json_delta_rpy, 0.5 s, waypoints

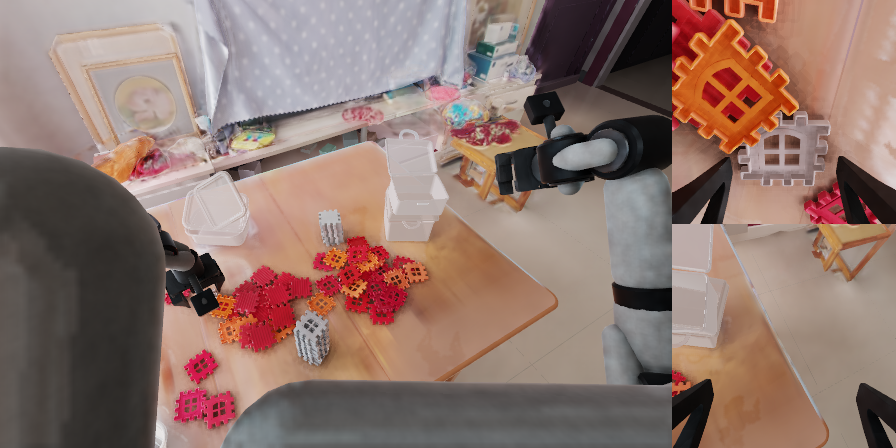R 546 -271 318, 73 -13 -68, 2 -98 21, 89. L 467 373 17, 0 0 -100, -59 81 0, 66. Base. Camera 63 61 681, 69 1 -72, 2 -100 0

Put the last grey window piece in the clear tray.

{"right": {"position": {"x": -0.8, "y": -0.1, "z": -0.5}, "rotation": {"roll": 0.2, "pitch": 0.0, "yaw": -0.1}}, "left": {"position": {"x": -0.8, "y": -1.4, "z": -4.7}, "rotation": {"roll": 0.1, "pitch": 0.1, "yaw": 0.0}, "grip": 0.51}}
